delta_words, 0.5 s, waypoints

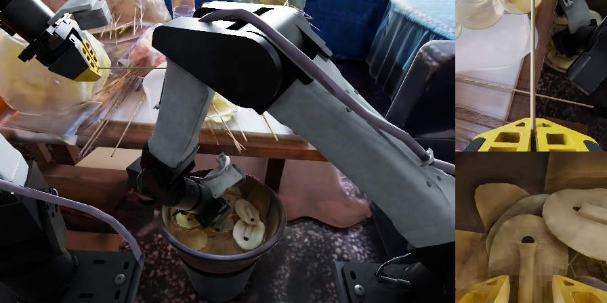R -7 532 384, 41 81 43, 64 8 -76, 27. L -216 234 432, 56 82 9, 16 0 -99, 1. Camera 798, 2 69 73, 100 -3 0

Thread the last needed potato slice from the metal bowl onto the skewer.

R right 3 near 1 tipnear 1 cw 1 close 27 L right 0 tipaway 0 close 1
